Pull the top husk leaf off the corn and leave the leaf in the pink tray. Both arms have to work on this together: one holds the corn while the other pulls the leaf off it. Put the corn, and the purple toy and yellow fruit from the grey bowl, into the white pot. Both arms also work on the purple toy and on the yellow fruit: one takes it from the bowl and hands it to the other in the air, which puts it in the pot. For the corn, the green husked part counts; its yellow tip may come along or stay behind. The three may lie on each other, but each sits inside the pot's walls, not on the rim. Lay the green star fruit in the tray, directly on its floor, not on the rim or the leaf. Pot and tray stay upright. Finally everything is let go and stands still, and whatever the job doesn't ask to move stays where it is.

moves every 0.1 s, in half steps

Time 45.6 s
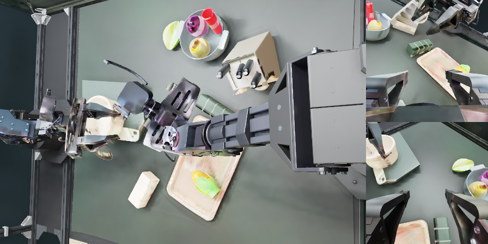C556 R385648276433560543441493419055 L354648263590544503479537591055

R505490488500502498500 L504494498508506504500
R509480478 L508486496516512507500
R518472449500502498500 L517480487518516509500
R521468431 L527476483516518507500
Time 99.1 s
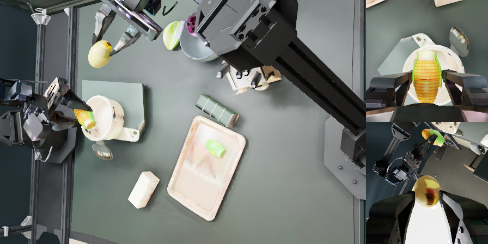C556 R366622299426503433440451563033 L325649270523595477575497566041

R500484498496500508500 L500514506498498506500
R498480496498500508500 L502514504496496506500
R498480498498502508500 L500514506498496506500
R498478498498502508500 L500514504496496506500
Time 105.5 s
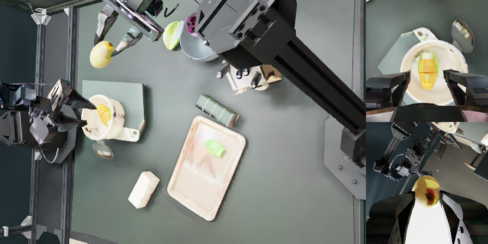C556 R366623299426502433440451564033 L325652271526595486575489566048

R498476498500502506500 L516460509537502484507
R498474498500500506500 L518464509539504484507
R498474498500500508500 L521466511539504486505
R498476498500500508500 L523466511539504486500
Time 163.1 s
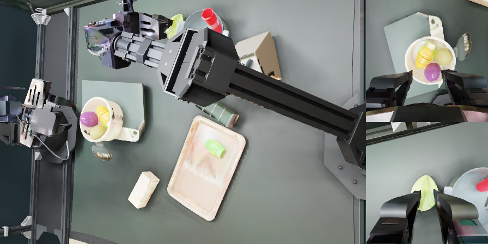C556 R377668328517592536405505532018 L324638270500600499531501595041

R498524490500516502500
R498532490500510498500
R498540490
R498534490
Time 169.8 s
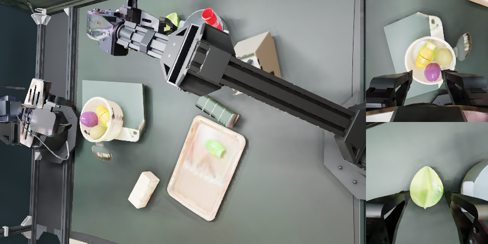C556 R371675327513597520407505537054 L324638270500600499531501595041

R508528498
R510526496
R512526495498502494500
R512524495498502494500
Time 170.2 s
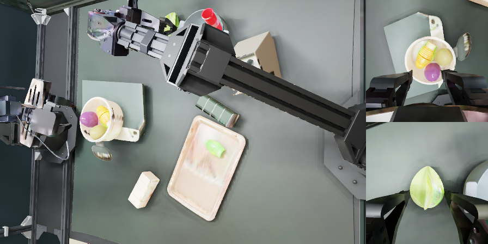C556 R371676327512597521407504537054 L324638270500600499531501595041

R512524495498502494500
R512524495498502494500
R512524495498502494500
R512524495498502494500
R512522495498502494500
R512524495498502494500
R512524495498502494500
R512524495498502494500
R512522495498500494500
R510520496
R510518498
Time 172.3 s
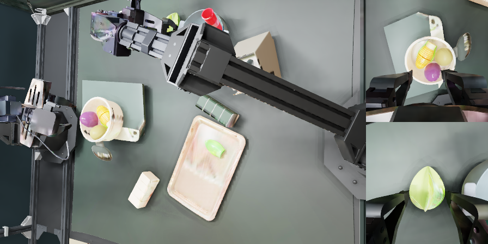C556 R372678327514597520407506537054 L324638270500600499531501595041

R502510498
R502510498
R502510498
R502508498
R502508498
R502506498
R502508498
R502506498
R502508498
R502506498
R502508498
R502508498
R502508498500502498495
R502508498500502498495
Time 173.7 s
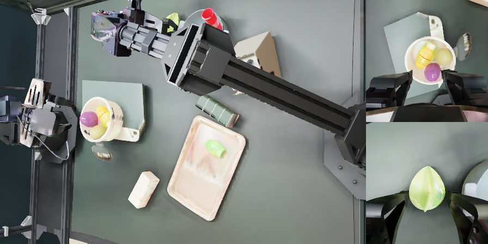C556 R372678327514597520407506537054 L324638270500600499531501595041

R502508498500502498492
R500508500500500498495
R500508500500500498495
R502508498500500498506
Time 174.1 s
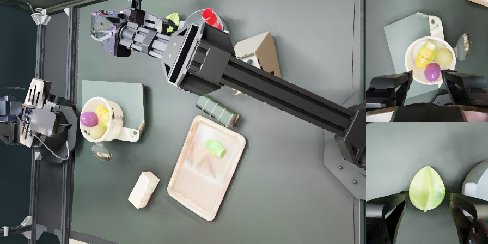C556 R372678327514597520407506537053 L324638270500600499531501595041

R500508498
R502508498
R502508498
R502508498
R502508498
R502508498
R502508498
R502508498
R502508498
R502508498
R502508498
R502508498
R502508498
R502506498
R500506498
R500506498
R498494494
R494480492
R489458482
R481438473
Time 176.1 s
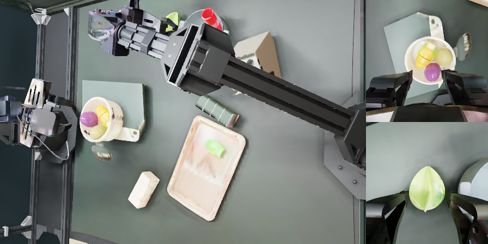C556 R373675327517597519408508538053 L324638270500600499531501595041

R476426457
R475414447500494506500
R483418433500490508500
R493422426502488508500
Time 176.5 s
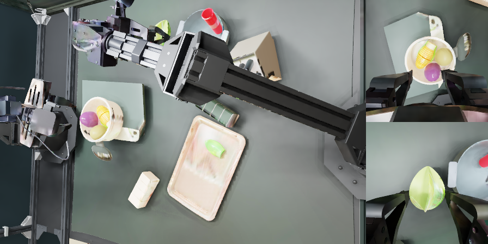C556 R371666318517597519407509535053 L324638270500600499531501595041

R500438418502486506500
R499458440502490506500
R503462442502490506500
R509466434500492504500
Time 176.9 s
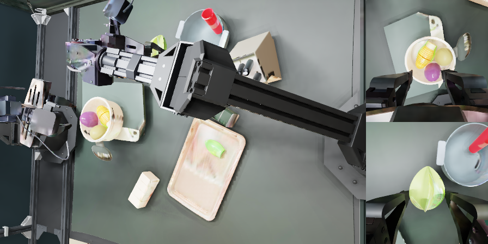C556 R373662307515597520405509529053 L324638270500600499531501595041

R510462421500490504500
R503468436500492504500
R507474436500492504500
R513476431500494504500
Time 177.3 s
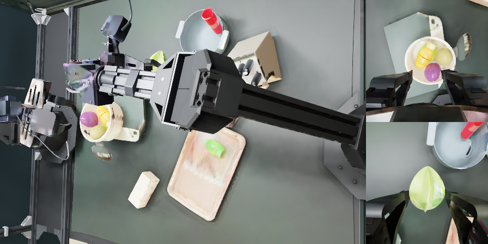C556 R375659296514597521404509525053 L324638270500600499531501595041

R514474417500492506500
R507476436500492504500
R509480436500492504500
R515482431500494504500
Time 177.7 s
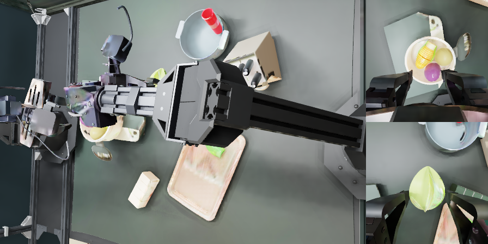C556 R377657285513597522403508521053 L324638270500600499531501595041

R516482417500492504500
R509484436498492504500
R511488435498492502500
R515488431498494502500
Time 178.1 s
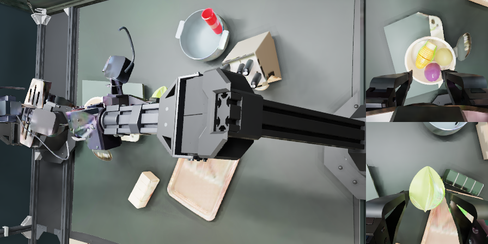C556 R380656274512597522402508517053 L324638270500600499531501595041

R518488417500492502500
R511490435500492504500
R513492433498492502500
R517496431498494502500
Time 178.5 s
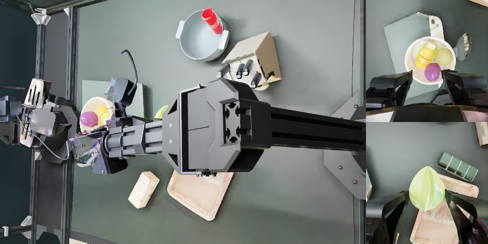C556 R383656262511597523401508513053 L324638270500600499531501595041

R520498417498492502500
R513496437500492502500
R513500437500492502500
R517504433498492502500
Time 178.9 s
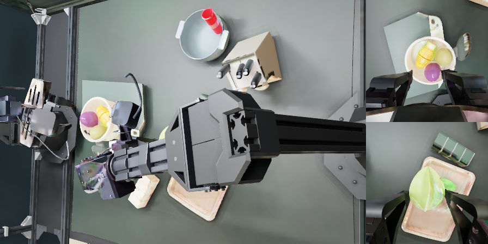C556 R385657251509597523401508509053 L324638270500600499531501595041

R522508419498488502500
R515504439498490502500
R513516445498490500500
R514526451500490500500
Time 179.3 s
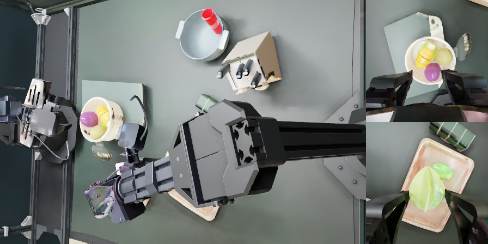C556 R388659241507597523400507503053 L324638270500600499531501595041

R514530447500488500500
R514530451500490500500
R510526467500494498500
R507528482
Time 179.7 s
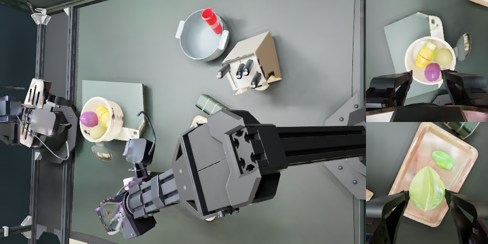C556 R390663234505597523400506498053 L324638270500600499531501595041

R504532490500498498500
R504532494
R504528494
R504526494500498498500
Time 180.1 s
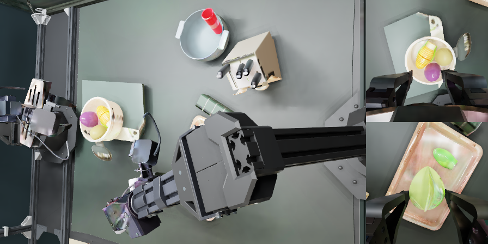C556 R390667234505597523400506497053 L324638270500600499531501595041

R504524494
R504524496
R504522496
R504516496
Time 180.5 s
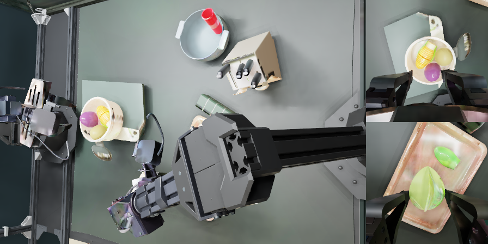C556 R390669234505597523400506496053 L324638270500600499531501595041

R504512496
R504508496
R504508496
R502506496
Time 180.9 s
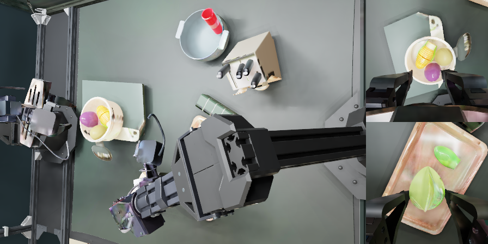C556 R390670234505597523400506496053 L324638270500600499531501595041

R502502496
R502502496
R502502496
R502502496
R502502496
R502502496
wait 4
R500510500
R500520500
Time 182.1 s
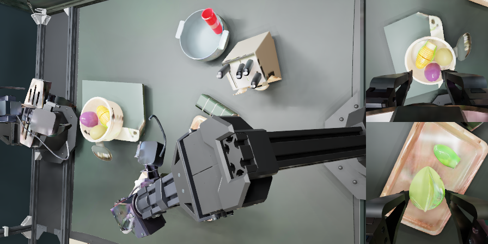C556 R390671233506597523400507496053 L324638270500600499531501595041

R498524500
R498522502
R498516502
R500518502
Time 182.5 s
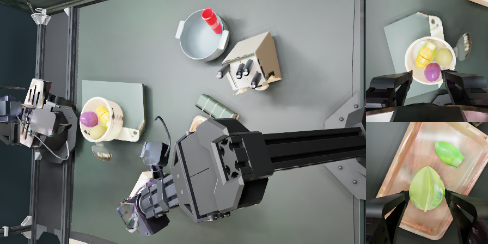C556 R390675233506597523400507496053 L324638270500600499531501595041

R498516504
R498516504
R498512504
R498508504
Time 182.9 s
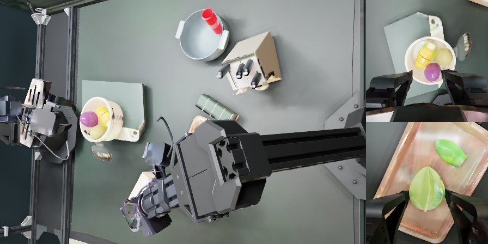C556 R390677233506597523400507496053 L324638270500600499531501595041

R498506504
R498506504500498500514
R498506504
R498506504
R496502504
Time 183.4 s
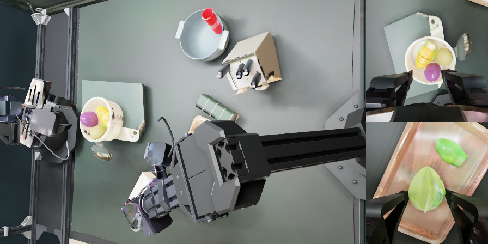C556 R390678232506597523400507496054 L324638270500600499531501595041

R498502504
R498502504
R498502504
R498500504
R498500504
R498500504
R498500504
R498500504
R498500504
R498498504
R498498504
R498498504
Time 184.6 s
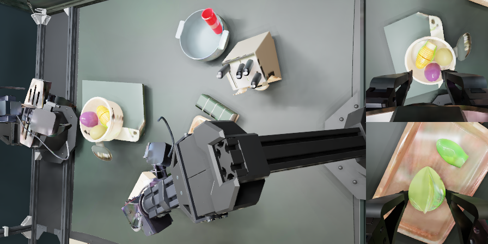C556 R390678233506597523400507495054 L324638270500600499531501595041

hold
R498488502
R498474500
R496460500
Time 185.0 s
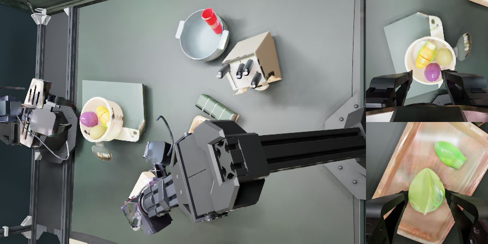C556 R391677233507597524400508495054 L324638270500600499531501595041

R492448496
R490428496
R492414494
R520404499
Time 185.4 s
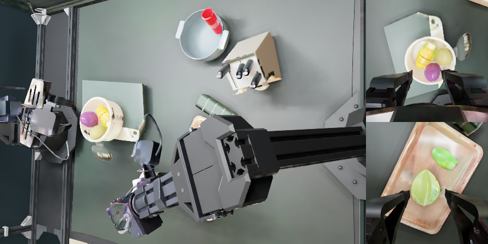C556 R391667234507597524400509496054 L324638270500600499531501595041

R546400502
R556410503
R558428501
R538456496
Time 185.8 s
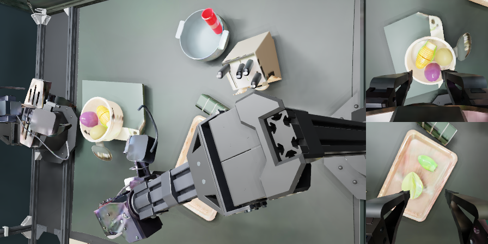C556 R399653236506597524400507496054 L324638270500600499531501595041

R520480493
R508492494
R506496492
R504496492
R504496492
R504496492
R504496492
R504496492
R504496492
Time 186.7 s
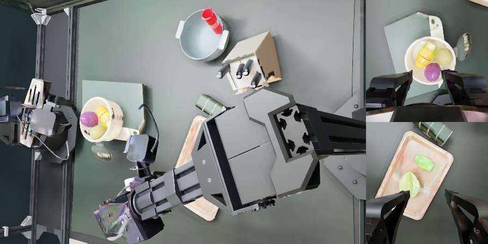C556 R400652236506597524400507496054 L324638270500600499531501595041

R502496494
R502498498
hold
hold
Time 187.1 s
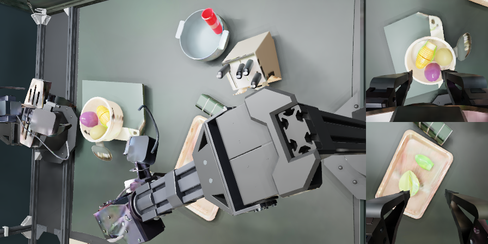C556 R401651235505597523400507495054 L324638270500600499531501595041

hold
hold
hold
hold
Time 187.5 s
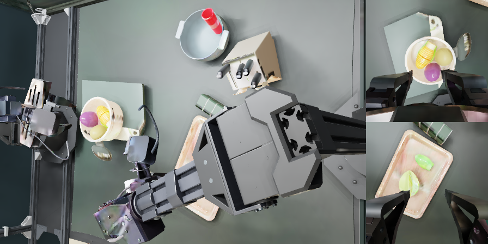C556 R401651235505597523400507495054 L324638270500600499531501595041

hold
hold
hold
hold
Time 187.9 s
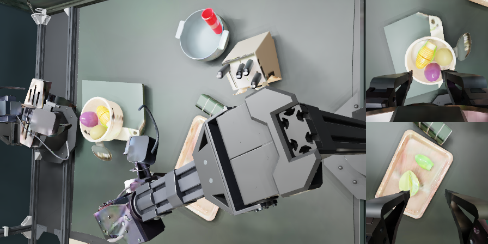C556 R401651235505597523400507495054 L324638270500600499531501595041

hold
hold
hold
hold
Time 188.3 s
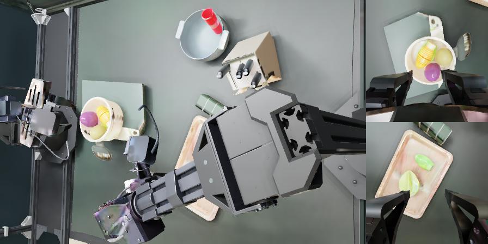C556 R401651235505597523400507495054 L324638270500600499531501595041

done
